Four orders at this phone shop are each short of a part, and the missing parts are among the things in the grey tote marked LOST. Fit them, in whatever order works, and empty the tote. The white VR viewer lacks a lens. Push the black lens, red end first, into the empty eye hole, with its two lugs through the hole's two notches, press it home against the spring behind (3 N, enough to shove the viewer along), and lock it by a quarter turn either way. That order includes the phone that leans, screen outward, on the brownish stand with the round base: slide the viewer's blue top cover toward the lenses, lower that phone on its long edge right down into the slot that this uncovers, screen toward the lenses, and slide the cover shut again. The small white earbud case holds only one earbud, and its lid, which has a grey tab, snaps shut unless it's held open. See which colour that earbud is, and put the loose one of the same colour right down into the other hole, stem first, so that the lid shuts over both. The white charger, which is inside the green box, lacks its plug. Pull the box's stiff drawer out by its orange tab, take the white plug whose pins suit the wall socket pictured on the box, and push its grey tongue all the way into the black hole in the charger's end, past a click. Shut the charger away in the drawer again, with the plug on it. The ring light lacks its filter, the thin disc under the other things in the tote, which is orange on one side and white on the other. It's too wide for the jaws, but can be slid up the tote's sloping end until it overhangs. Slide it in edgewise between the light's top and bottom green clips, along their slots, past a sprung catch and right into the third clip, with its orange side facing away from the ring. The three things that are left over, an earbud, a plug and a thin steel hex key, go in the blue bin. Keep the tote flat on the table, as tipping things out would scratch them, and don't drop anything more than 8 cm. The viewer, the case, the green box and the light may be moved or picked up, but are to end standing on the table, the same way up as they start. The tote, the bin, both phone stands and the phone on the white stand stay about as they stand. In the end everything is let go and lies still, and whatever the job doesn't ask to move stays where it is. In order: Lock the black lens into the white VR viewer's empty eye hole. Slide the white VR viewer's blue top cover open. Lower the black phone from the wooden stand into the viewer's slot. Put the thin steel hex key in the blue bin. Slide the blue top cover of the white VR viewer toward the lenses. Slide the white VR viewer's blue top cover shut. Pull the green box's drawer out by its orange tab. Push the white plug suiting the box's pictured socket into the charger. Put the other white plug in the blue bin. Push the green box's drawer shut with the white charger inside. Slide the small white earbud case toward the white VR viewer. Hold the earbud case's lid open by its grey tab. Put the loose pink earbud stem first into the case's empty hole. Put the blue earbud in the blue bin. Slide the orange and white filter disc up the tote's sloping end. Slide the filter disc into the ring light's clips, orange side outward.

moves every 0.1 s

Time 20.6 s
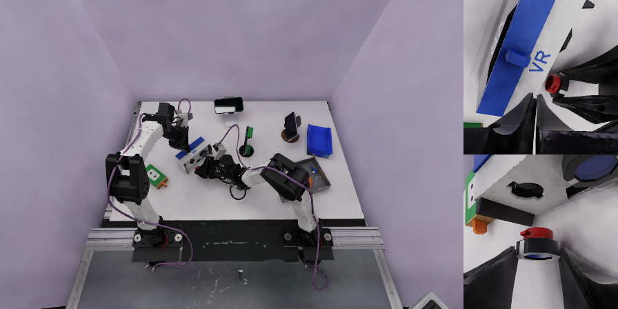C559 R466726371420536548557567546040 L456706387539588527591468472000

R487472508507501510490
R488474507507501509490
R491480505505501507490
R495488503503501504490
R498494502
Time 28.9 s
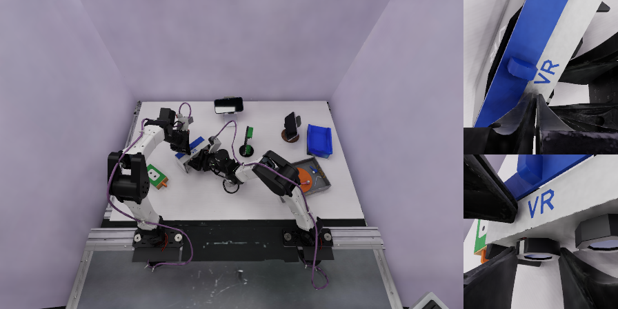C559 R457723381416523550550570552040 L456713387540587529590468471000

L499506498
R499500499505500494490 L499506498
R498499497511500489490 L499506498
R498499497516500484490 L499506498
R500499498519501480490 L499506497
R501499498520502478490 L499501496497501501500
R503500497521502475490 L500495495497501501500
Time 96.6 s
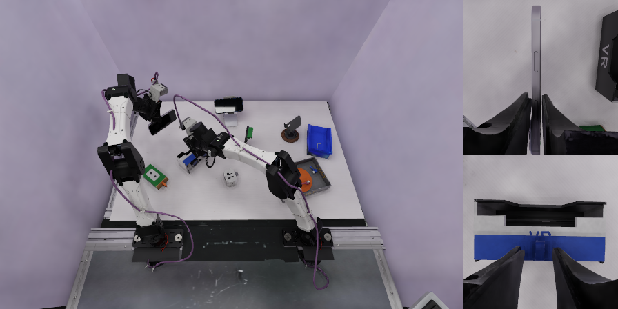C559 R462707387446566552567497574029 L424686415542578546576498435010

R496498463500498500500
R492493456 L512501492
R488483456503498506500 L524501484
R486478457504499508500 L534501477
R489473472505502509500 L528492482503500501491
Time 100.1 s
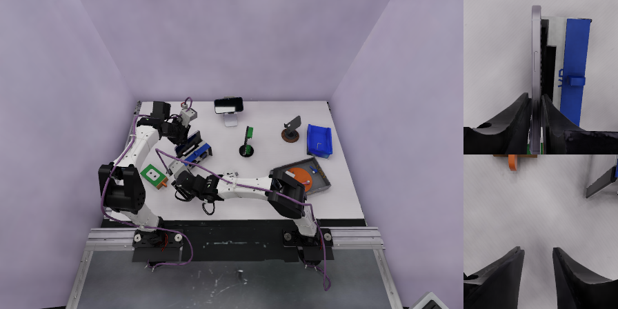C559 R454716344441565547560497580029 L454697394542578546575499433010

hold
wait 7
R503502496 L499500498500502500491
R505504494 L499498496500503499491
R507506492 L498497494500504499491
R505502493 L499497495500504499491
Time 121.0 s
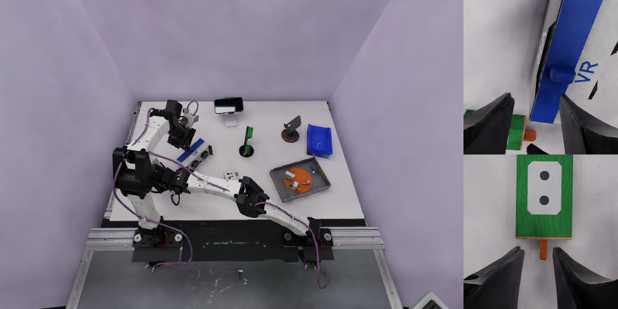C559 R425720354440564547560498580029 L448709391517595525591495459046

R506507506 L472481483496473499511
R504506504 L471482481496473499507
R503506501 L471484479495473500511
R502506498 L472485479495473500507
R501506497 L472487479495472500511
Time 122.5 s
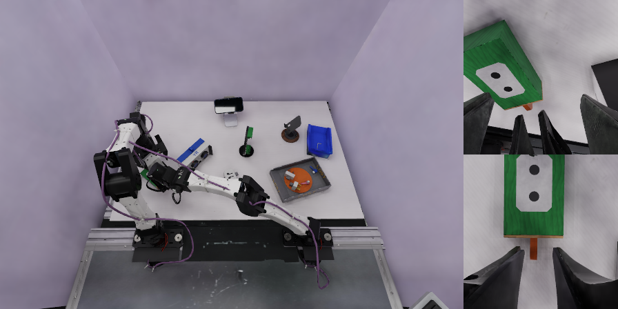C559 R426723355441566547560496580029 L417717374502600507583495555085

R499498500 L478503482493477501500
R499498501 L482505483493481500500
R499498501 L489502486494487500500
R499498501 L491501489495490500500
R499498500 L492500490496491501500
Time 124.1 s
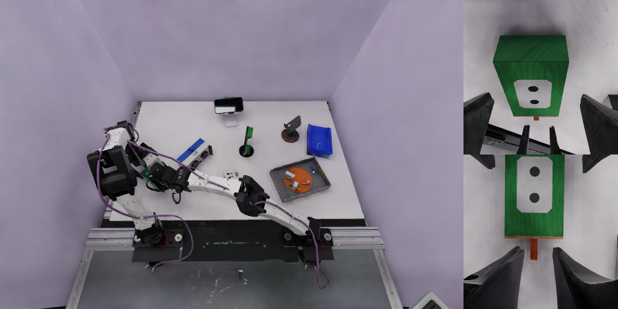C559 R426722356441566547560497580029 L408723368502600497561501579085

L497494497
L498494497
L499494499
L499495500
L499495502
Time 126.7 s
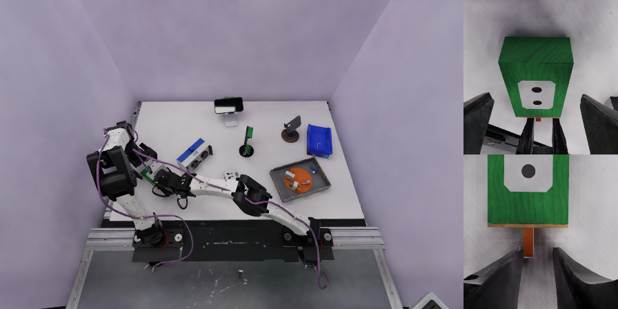C559 R429733354441565548560496580029 L407724368501600497560502580085

R486474500510500516500 L500524497
R490478501509501513500 L500523498
R494479502507501510500 L500521497
R498482501506501507500 L500520497
R500486501505500504500 L500520496
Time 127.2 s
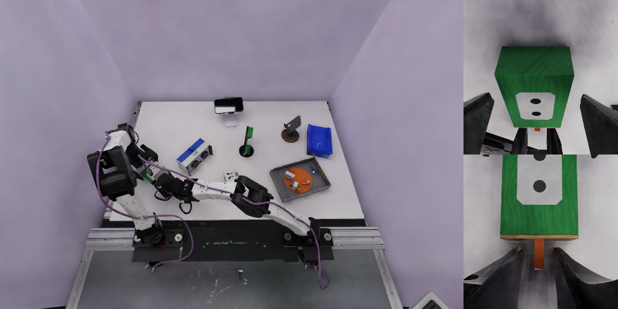C559 R425732354434554552561498579029 L407726368500600499560501580085

R501489500504500503500 L500521495
R502492499503500501500 L501522494497499499500
R503492499 L501521494497499499500
R503491499 L502520494496499499500
R503492499 L501517495496499499500
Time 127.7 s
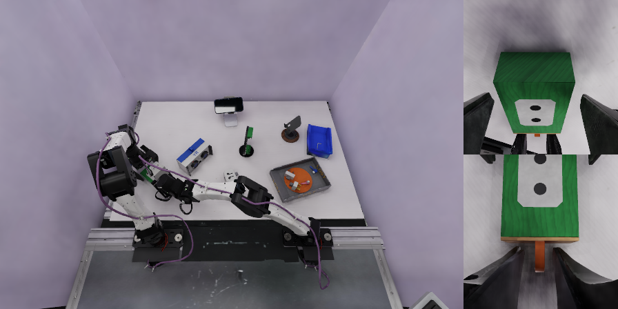C559 R425732355434553553561498579029 L407728368500600500560500580085

R503492499 L501516495496499498500
R503491499 L502516494496499498500
R503491499 L501516494496499498500
R503492499 L502515494496500499500
R503492499 L501510495497500499500
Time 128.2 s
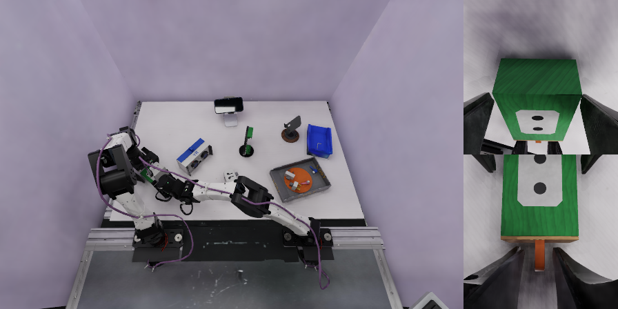C559 R425732355434552554561497579029 L407732367501600497560502580085

R503492499 L501504498
R502493500
R500493500
R499493500
R499494500
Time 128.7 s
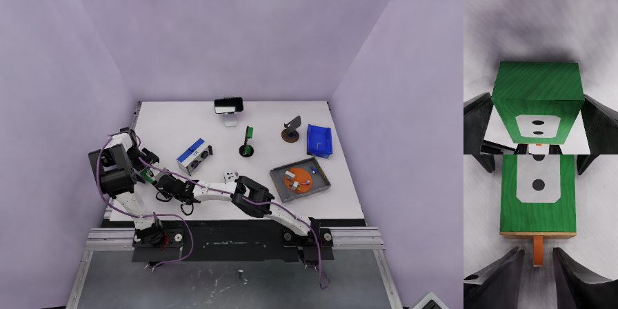C559 R426732354434552554561496579029 L407732367501600497559502580085

R499495500
R499495500
R499497500
hold
hold
hold
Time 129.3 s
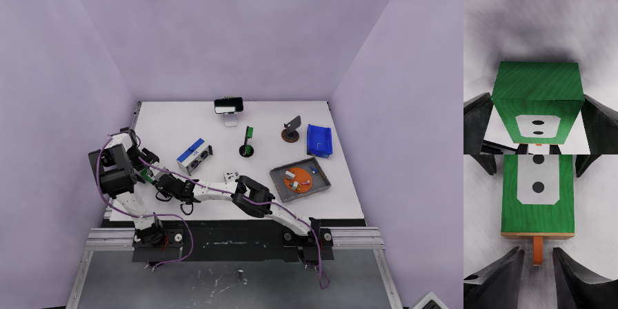C559 R426730354434552554561496579029 L407732367501600497559502580085

L500500500500500500469
L500500500500500500469
L500500500500500500477
L500500499500500500491
L500500499500500500491
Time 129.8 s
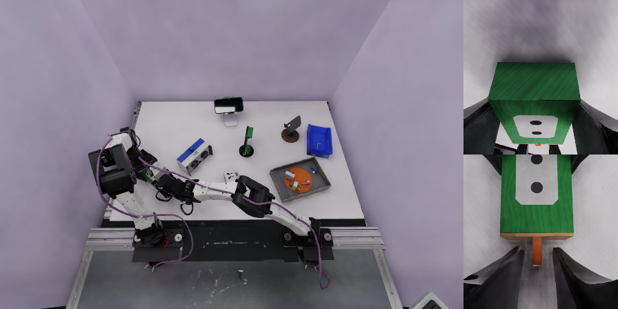C559 R426730354434552554561496579029 L407732367501600497559502580064

L500500499500500500491
hold
hold
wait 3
R500501500500500500488
R500501500500500500488
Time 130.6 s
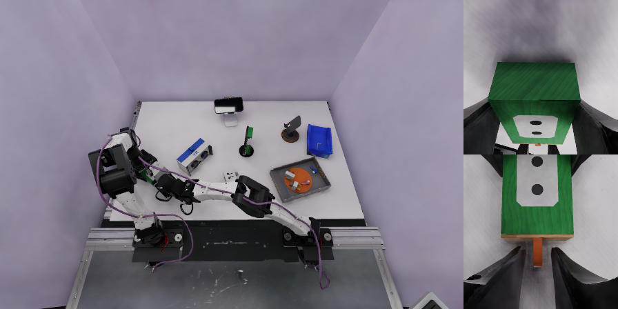C559 R426730354434552554561496579022 L407732367501600497559502580064

R500501500500500500491
hold
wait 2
R500501500500500500492
R500501500500500500492
R500501500500500500494
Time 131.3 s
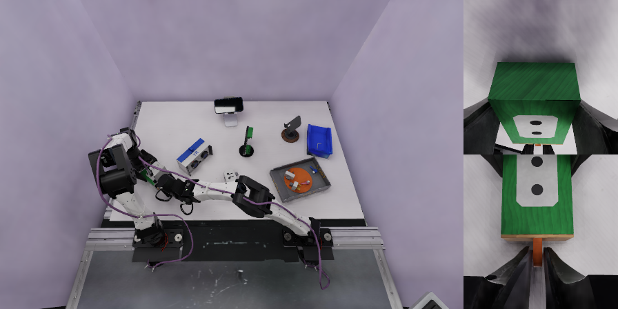C559 R426730354434552554561496579010 L407732367501600497559502580064

hold
hold
hold
R500501500500500500491
R500501500500500500491
R500501501500500500492
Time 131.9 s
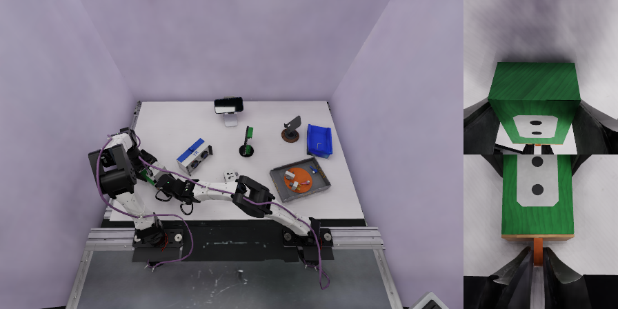C559 R426730354434552554561496579008 L407732367501600497559502580064

R500501500500500500492
R500501501500500500492
R508501494
R517501488
R525501482
R529501479
R529500479
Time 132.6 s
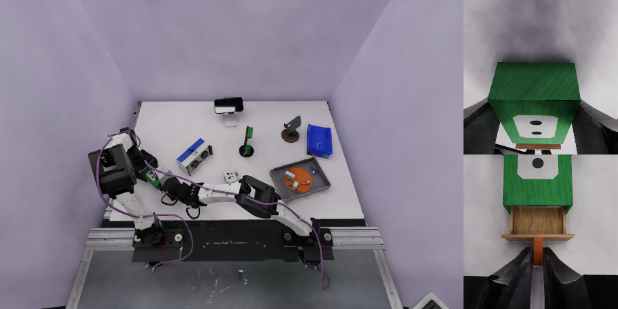C559 R432730350433552553561497579008 L407732367501600497559502580064

R530500479
R528500480
R525500482
R521500485
R515500490
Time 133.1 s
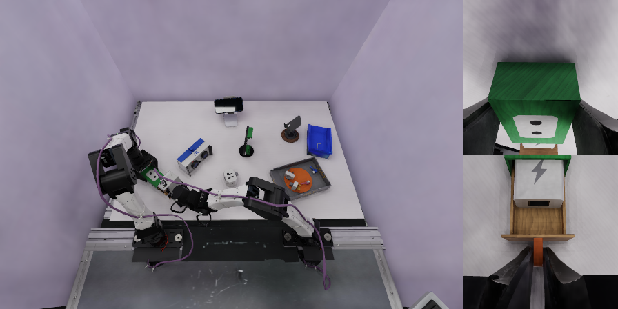C559 R441730343433552553561497579008 L407732367501600497559502580064

R513500492
R512500493
R513499492
R513499492
R513499492
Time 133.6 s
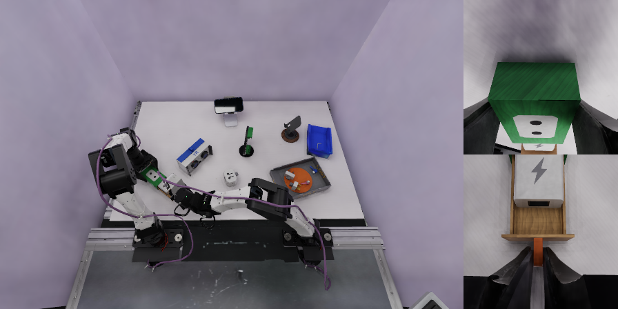C559 R444730341433552553561497579008 L407732367501600497559502580064

R512499493
R511499493
R509499496
R507499497
R506499498
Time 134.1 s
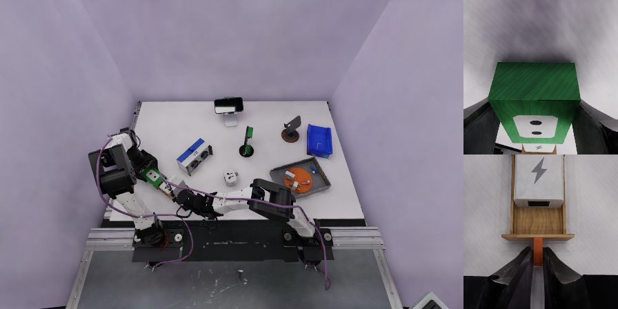C559 R446730339433552553561497579008 L407732367501600497559502580064

R505500498
R505500498
R504499499
R503499500
R503500501
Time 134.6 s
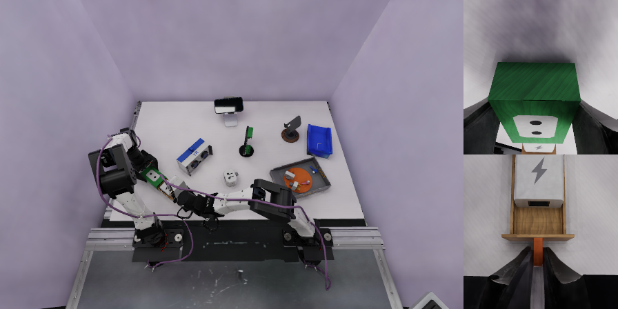C559 R446730338433552553561497579008 L408732366502600496559502580064

R502500501 L499500502
R502500502 L498500502
R502500502 L498500503
R502500502 L498500503
R502500502 L498500503
R502500502 L498500503
R501500502 L498500503
R501500502 L498500503
R501500502501501500514 L498500503
R501500502 L498500503
R501500502 L498500503
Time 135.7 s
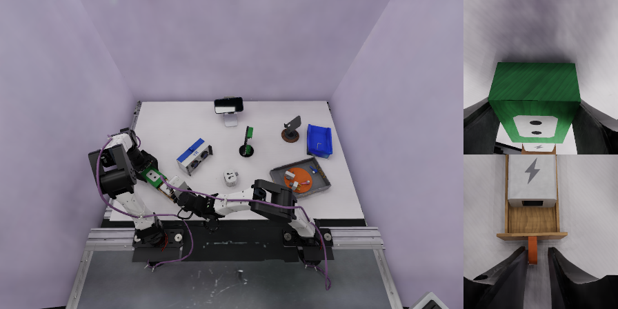C559 R448729339435551556563495578020 L408732366502600496559502581064

R497502499498498501491 L499500503
R497503497497497501490 L499500502
R497503498497497501492 L499500502
R497503496497497500500 L499500502
R497503497497497500500 L499500502
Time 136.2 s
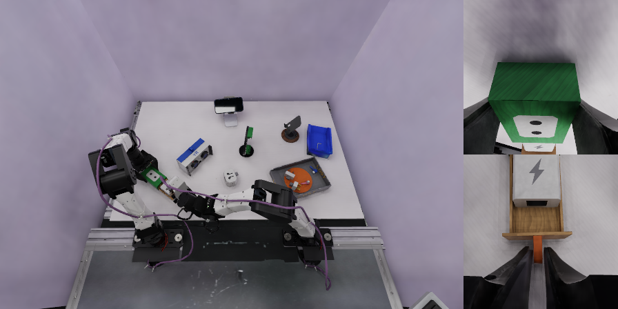C559 R447729338434551555562495578011 L408732366502600496558502581064

R497503497498498500500 L499500502
R498503498498499500511 L499499502501501500514
R498502499499499500511 L499500502501501500514
R499502500499500500508 L500499502500501500513
R499502501 L505498498499500497500
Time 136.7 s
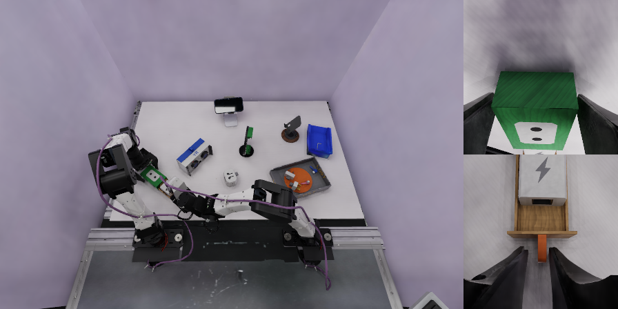C559 R447729337433551553560496580021 L406733368497600498559503580077

R500502502 L507498496498500496500
R500501502 L507498496498500496500
R500501502 L507498496498500496500
R505483499 L508482497499500496500
R509465497 L509466497499500497500
R522460500497505500500 L515463491
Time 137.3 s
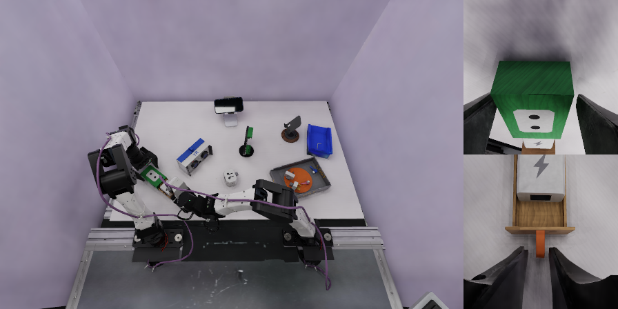C559 R448727337434553553560496580021 L406729368500600497559502580077

R532455505495509501500 L522466484
R536464508494511501500 L526473479
R547485512492514497508 L533482474500499499492
R554503512491516494508 L537491469498498499492
R558510511490517492506 L540497466498497499493
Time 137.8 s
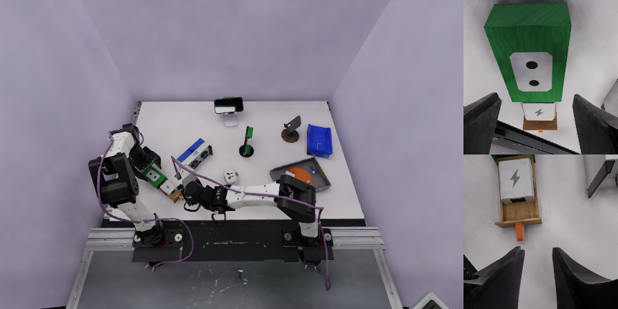C559 R459714340438555556569504572029 L416721362500600497562502578070

R559506511490517493505 L541496467499497499500
R558500512490518495500 L540496468500496500500
R557498512491518496500 L538496470501495500500
R558501512490518495505 L526498478500495500500
R558505511490518494505 L514499486500494500500
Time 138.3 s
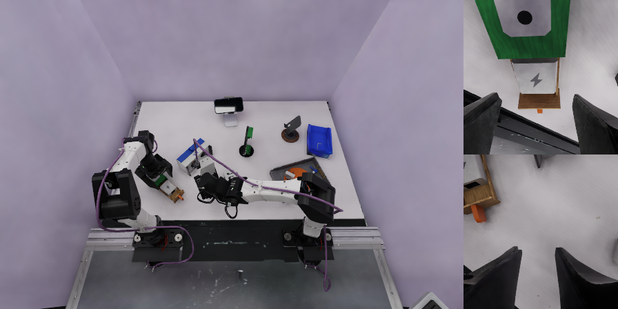C559 R477711346451564559582511556036 L429719352500600497563502577070

R558507510490517493500 L505501492499494500500
R559509508489517493500 L503502493499495500500
R559509506489517494500 L503502493500496500500
R558509505488516494500 L502502493500497500500
R557510504488515494508 L502501495
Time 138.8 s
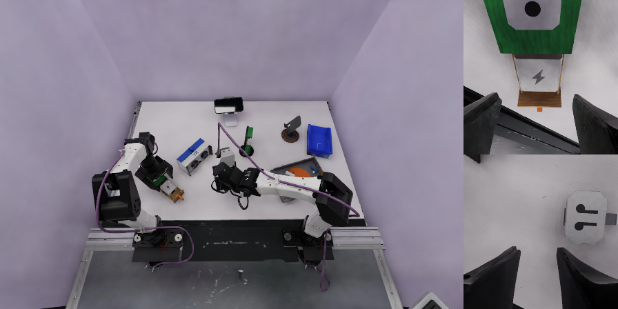C559 R496709352466571561592514536038 L430720351500600496560503580070

R557510503487515494508 L501499499
R556512501487514494506
R556513500486514494505
R556513499486514494505
R555514499486513494500
